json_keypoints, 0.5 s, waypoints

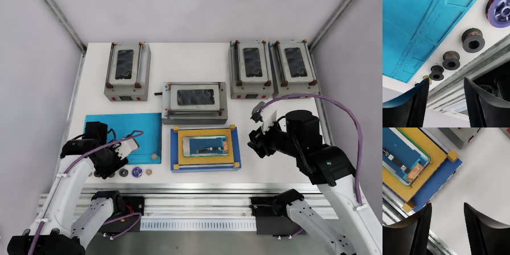R 214 -185 194, 51 49 -71, 70 -71 0, 45. L 139 341 69, 6 0 -100, -79 -61 -4, 47. Camera 20 24 844, 34 0 -94, 0 -100 0
{"right": {"points": [153.9, -243.9, 279.1, 191.8, -161.9, 193.8, 237.1, -208.0, 194.1]}, "left": {"points": [132.0, 341.2, 188.8, 112.2, 320.9, 67.5, 164.9, 361.7, 70.5]}}

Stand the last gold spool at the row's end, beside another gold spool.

{"right": {"points": [153.6, -243.9, 279.0, 191.2, -161.5, 193.7, 237.2, -208.3, 194.0]}, "left": {"points": [118.7, 282.8, 164.1, 144.1, 201.6, 73.0, 195.7, 245.1, 73.6]}}
